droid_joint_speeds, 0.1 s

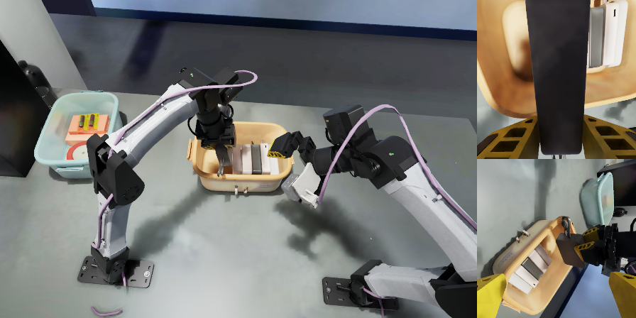R joints 38 71 79 -56 -28 -109, 198 -84 298, 18 74 -65, 28 59 75, 94. L joints -38 115 123 -87 5 -40, 315 73 214, 10 -19 -98, 2 -98 20, 34. Camera -177 5 863, 57 2 -82, 8 -100 3

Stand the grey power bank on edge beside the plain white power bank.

[0.00, 0.00, -0.01, 0.00, -0.01, 0.00, 0.01, 0.00, -0.13, -0.43, 0.36, -0.03, -0.03, 1.00]
